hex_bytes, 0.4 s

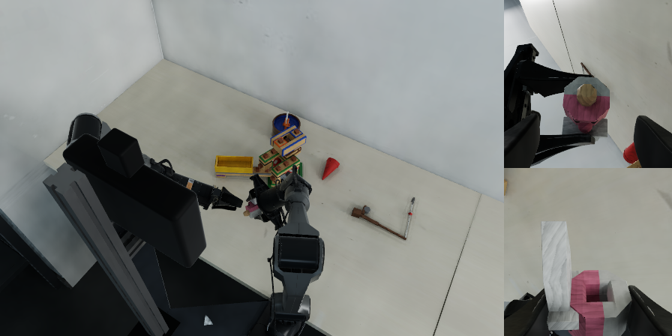R 3 1030 647, -47 84 27, 43 48 -76, 49. L -56 1019 649, 93 34 -17, -24 88 42, 65. Camera 1176, -1 79 61, 100 1 0

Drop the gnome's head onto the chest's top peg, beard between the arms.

7F48008057F97FD7FEEF28117E48C879E83A837546
